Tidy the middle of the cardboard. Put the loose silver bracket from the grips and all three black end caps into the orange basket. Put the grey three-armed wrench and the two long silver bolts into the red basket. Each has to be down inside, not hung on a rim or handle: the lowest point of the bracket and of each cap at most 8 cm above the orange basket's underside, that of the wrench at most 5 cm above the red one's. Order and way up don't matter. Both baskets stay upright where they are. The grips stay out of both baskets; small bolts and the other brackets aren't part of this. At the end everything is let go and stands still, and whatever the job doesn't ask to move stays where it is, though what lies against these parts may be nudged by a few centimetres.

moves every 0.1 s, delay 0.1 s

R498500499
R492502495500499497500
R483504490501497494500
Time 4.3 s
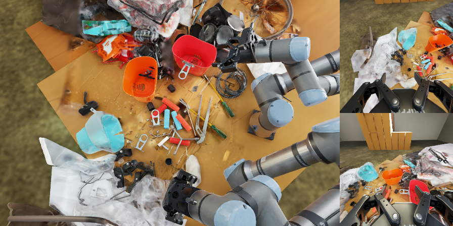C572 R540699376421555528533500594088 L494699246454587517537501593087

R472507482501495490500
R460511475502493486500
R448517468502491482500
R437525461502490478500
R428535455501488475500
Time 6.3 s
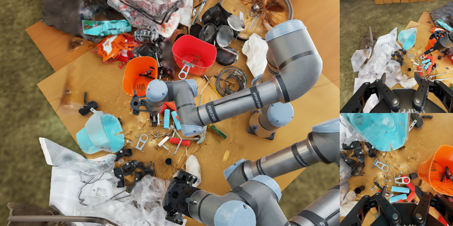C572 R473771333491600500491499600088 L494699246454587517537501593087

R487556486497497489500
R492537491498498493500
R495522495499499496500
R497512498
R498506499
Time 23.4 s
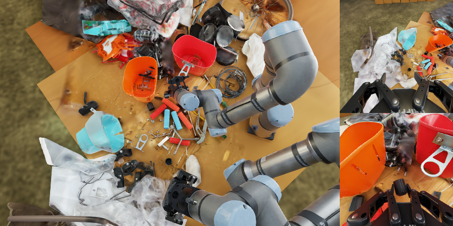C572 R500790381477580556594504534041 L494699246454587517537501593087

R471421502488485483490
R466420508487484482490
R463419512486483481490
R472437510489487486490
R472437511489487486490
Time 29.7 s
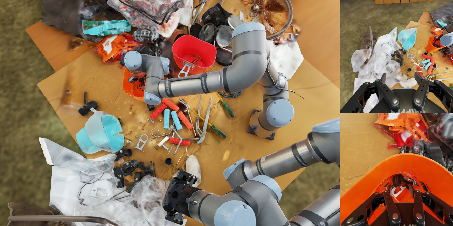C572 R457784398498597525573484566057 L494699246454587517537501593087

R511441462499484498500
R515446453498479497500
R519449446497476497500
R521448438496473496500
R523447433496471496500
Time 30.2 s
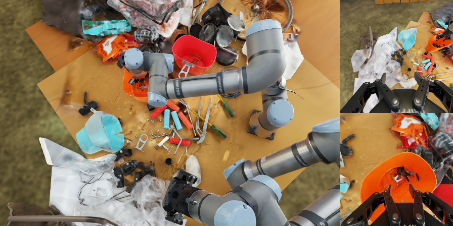C572 R460765386496597523560484579057 L494699246454587517537501593087

R518459448497478497500
R513472464498485498500
R508484479499491499500
R505492489500496499500
R503497494
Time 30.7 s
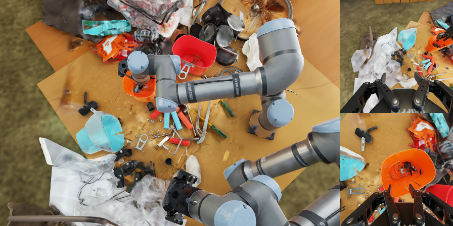C572 R464754371494598519541485590057 L494699246454587517537501593087

R502499497
hold
hold
R499501502
R499501502
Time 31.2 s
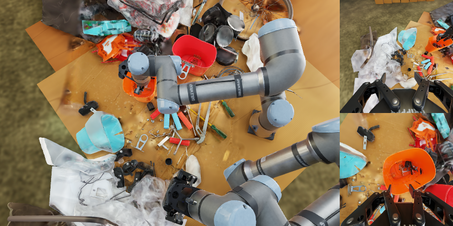C572 R465753370495598519540485590057 L494699246454587517537501593087

R499501502
R499501502
hold
hold
hold
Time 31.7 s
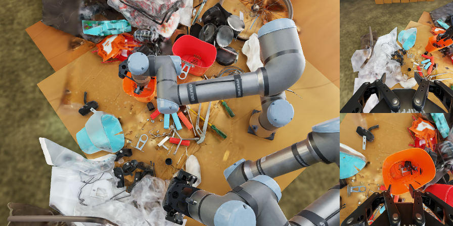C572 R465754370495598519541485590057 L494699246454587517537501593087

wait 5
R500505485499495500500
R501518448497483498500
R507536395495467495500
R507533401496469496500
R520547360494455494500
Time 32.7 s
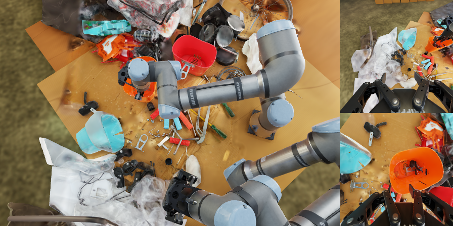C572 R464759356494599516526486596057 L494699246454587517537501593087

R519537391496465495500
R538549357494452493500
R533538390496463495500
R554547364494452493500
R545536397496463495500
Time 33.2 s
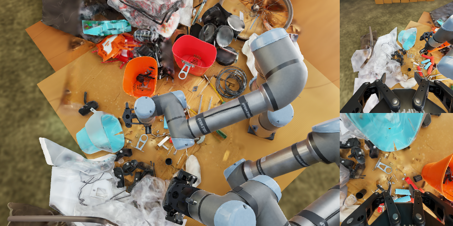C572 R472772319495600508483491598057 L494699246454587517537501593087

R562542383495456494500
R549531414496467495500
R558533412496464495500
R552528428496469496500
R540520448497477497500
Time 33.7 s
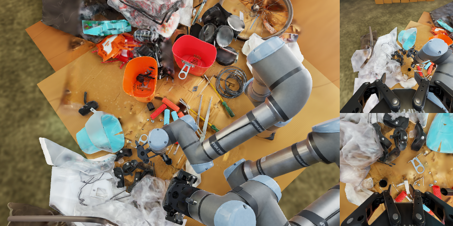C572 R487782289499600502446498584057 L494699246454587517537501593087

R527513467498485498500
R516507482499492499500
R508503491500496499500
R505501496
R502500498
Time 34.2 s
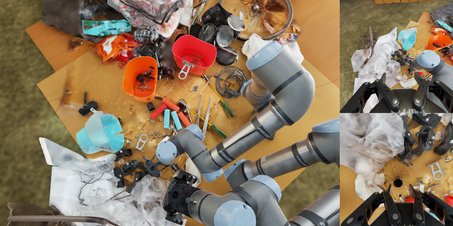C572 R493786280500600500435500576057 L494699246454587517537501593087

hold
hold
hold
R499499501
R498499501
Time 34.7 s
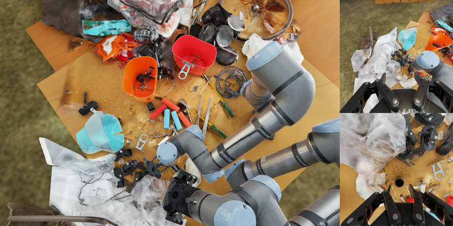C572 R494786280501600500435500576057 L494699246454587517537501593087

R498499501
R499505501
R501511501
R502517500
R504523501
R504525500
R503526500
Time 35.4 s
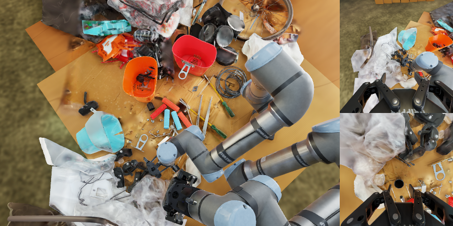C572 R493788280500600500436500577057 L494699246454587517537501593087

R503526500
R502526500
R502525499
R502524499
R502521499
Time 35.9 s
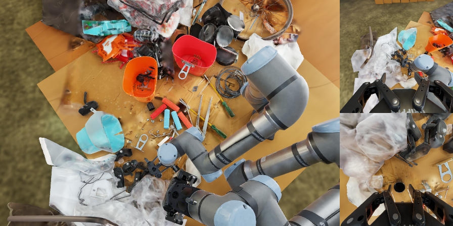C572 R494795280500600500436500577057 L494699246454587517537501593087

R502519499
R502515500
R502512500
R502509500
R502507500
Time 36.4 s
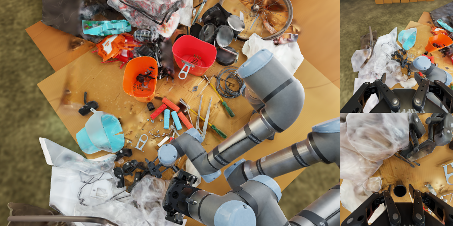C572 R494800280500600500436500577057 L494699246454587517537501593087

R502505500500500500460
R502503500500500500460
R502502500500500500460
R502501499
R501500499500500500460
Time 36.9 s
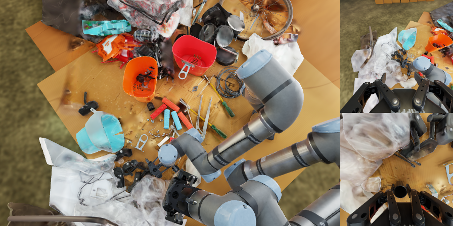C572 R494801280500600500436500577039 L494699246454587517537501593087

R501500499500500500463
R501484499500500500463
R501469500500500500463
R498448507
R492430514499500501490
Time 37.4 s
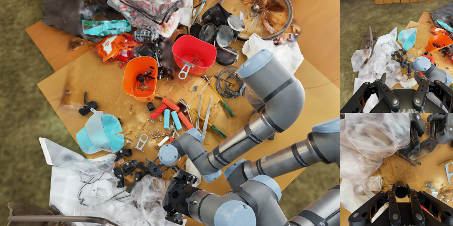C572 R495798280500600500436500577037 L494699246454587517537501593087

R486425530497500501490
R480425544495500502490
R483443539495500501490
R479447547495500502490
R476450553494500502490
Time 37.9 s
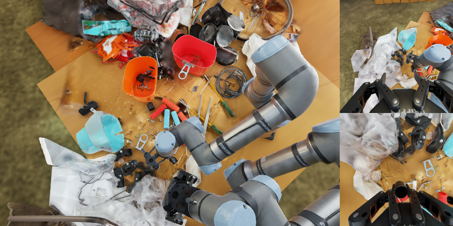C572 R491780289499600498436501576037 L494699246454587517537501593087

R473448561494500502490
R470445567493500502490
R476456554495500502490
R476455556494500502490
R475454558494500502490
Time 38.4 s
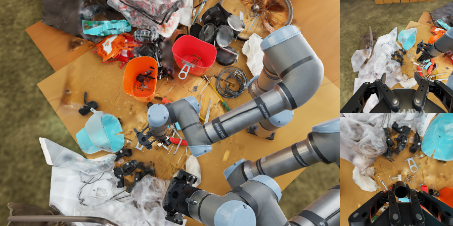C572 R484766306498600492435505576037 L494699246454587517537501593087

R473449563494500502490
R470445569493500503490
R477456554495500502490
R476456556495500502490
R476456558494500502490
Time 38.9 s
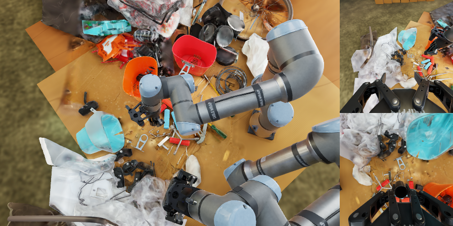C572 R476751325495599485435508576037 L494699246454587517537501593087

R473451564494500502490
R471447569493500502490
R477458555495500502490
R477457556495500502490
R476456558494500502490
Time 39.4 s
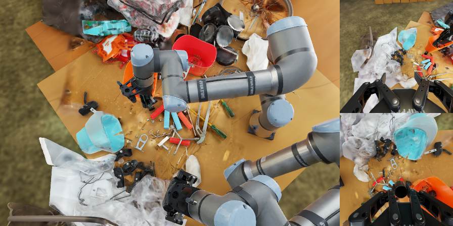C572 R469739341494598480435511575037 L494699246454587517537501593087

R474453562494500502490
R473450565494500502490
R479461551495500502490
R486472536497501501490
R493483521
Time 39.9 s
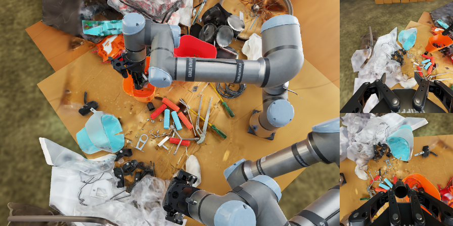C572 R461726358492596474435514574037 L494699246454587517537501593087

R497491511
R499494506
R500496503
R500497502
hold
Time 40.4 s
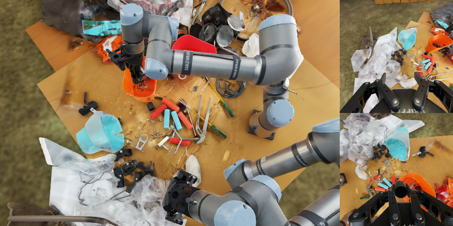C572 R460723362492596473435515575037 L494699246454587517537501593087

hold
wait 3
R497511501
R489538507
R480577515501499499490
R474620524
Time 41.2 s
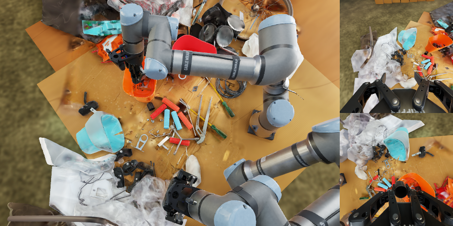C572 R459728363491596473435515575037 L494699246454587517537501593087

R478606521
R482631526502499498490
R489599519
R495619522
R502630524501499498490
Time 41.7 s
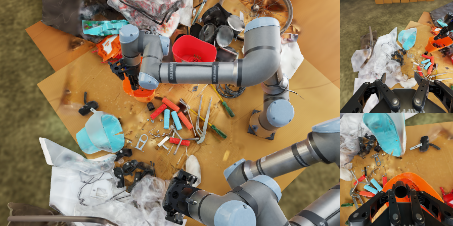C572 R453759369493596475435515574037 L494699246454587517537501593087

R504606519
R509604518501499498490
R511582514
R509558510
R507537507
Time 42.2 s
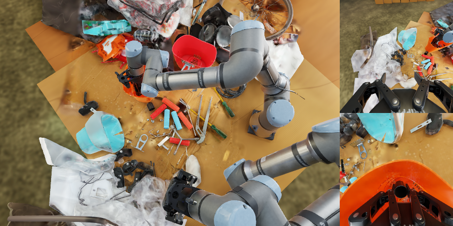C572 R454790375495597475434515574037 L494699246454587517537501593087

R504520504
R502510502
R501505501
R501503501
hold
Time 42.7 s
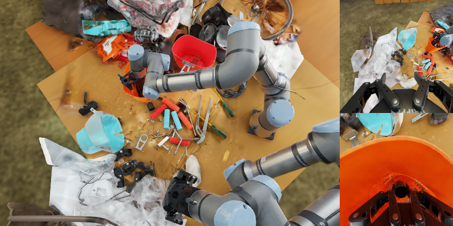C572 R455797376495597476434515574037 L494699246454587517537501593087

hold
hold
hold
hold
R499498499500500500517
R499498499500500500517
